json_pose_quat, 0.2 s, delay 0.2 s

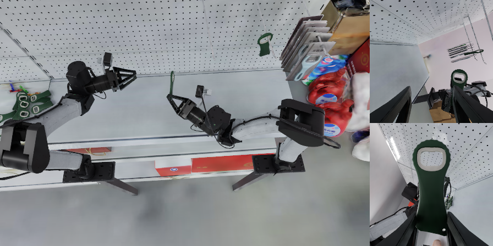R 203 32 243, 63 77 13, 38 -16 -91, 35. L 313 180 235, 33 -94 -9, -32 -20 93, 52. Camera -187 -3 928, 39 -1 -92, -4 -100 -1
{"right": {"position": [0.203, 0.032, 0.243], "rotation": [0.641, -0.654, 0.091, -0.391], "gripper": 0.035}, "left": {"position": [0.313, 0.180, 0.235], "rotation": [0.631, 0.740, -0.016, 0.234], "gripper": 0.052}}

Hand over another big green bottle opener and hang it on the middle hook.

{"right": {"position": [0.196, -0.016, 0.268], "rotation": [0.603, -0.636, 0.061, -0.477], "gripper": 0.000}, "left": {"position": [0.353, 0.235, 0.218], "rotation": [0.536, 0.781, 0.020, 0.319], "gripper": 0.053}}
